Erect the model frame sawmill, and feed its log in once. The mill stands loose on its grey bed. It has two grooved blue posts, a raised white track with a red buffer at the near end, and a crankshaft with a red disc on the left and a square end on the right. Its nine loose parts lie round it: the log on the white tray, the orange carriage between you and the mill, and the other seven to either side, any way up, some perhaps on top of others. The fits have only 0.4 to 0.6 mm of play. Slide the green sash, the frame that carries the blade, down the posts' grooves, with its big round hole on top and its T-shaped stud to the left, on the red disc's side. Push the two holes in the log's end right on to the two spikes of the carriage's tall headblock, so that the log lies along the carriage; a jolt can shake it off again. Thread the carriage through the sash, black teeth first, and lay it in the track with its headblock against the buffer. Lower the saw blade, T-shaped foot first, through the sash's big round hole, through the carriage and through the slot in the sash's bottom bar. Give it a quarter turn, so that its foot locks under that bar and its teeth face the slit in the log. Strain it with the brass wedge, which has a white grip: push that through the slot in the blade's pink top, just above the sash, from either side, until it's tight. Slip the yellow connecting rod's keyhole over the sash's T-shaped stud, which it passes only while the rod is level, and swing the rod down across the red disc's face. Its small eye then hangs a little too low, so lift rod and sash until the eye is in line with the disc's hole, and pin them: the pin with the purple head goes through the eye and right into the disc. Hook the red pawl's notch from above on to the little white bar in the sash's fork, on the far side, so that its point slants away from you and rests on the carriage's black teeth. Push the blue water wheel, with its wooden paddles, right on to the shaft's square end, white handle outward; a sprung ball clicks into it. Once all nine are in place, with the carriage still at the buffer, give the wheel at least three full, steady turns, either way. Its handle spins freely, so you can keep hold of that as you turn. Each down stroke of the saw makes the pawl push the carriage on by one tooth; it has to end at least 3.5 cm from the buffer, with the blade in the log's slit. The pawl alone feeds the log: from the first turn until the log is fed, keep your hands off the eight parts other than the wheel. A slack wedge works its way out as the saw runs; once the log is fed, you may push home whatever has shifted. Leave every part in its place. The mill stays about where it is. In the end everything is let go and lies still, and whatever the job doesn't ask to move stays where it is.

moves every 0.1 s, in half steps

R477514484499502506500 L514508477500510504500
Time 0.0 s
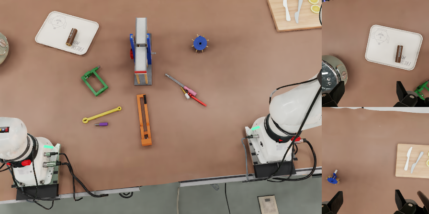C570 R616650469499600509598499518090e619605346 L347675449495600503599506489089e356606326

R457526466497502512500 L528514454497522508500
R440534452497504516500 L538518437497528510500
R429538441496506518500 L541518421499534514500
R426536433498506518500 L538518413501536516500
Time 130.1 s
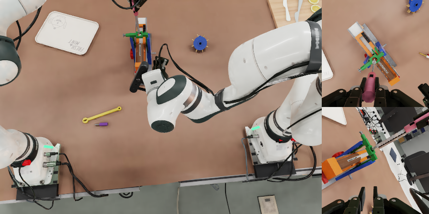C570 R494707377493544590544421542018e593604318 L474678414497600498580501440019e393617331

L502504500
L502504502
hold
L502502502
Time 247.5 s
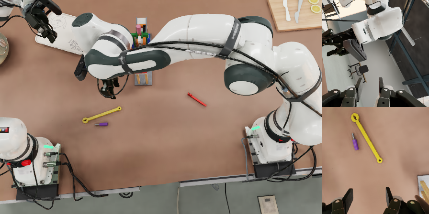C570 R450728348509597477513522597061e556634335 L393687387557478421460408497032e351633359

R429548488515468513500 L516544522502470482500
R425554483515466513500 L516546522502466482500
R421560483517462516500 L518550524502462480500
R431548490515470513500 L516542520504468482500
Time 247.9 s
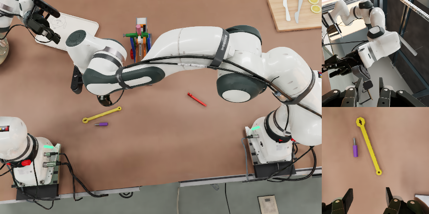C570 R444735345508598485497516599061e552639332 L394692390567474430455411490032e349633359

R429554486515466515500 L516546520504466482500
R427560485517462516500 L518550524506460480500
R429568490519456516500 L524556526506454478500
R435570488519456516500 L522558524506454478500
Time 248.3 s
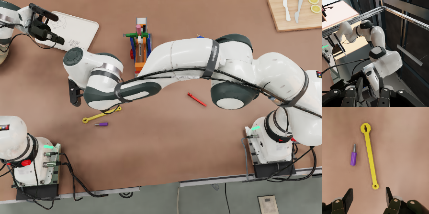C570 R437745342505600495475506597061e548645329 L397699393578468445450416478032e346634359

R446554493515468513500 L517546518506464482500
R458530498509480511500 L517546518505464484500
R467508505505490507500 L518544520507462485500
R473494510503496506500 L518536520507468487500
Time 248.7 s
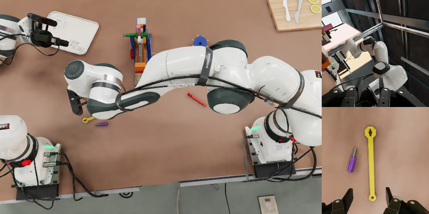C570 R434752341503600499465501594061e546649327 L399704394583463458449420469032e344635359

R475492510501498506500 L517534516507470489500
R477494508 L515532515509472489500
R477496506 L515532515509472489500
R480498504 L515530515507474491500
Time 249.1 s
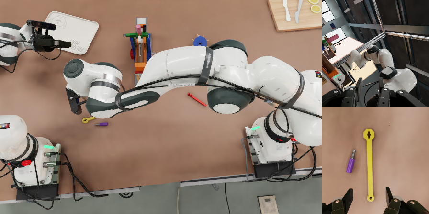C570 R433751342501600500465501594061e546649328 L400707396587460469450423460032e343636359

R484502503 L515528515507472491500
R490506501 L515528515509470489500
R494506499 L513526513509468489500
L511522511509474491500
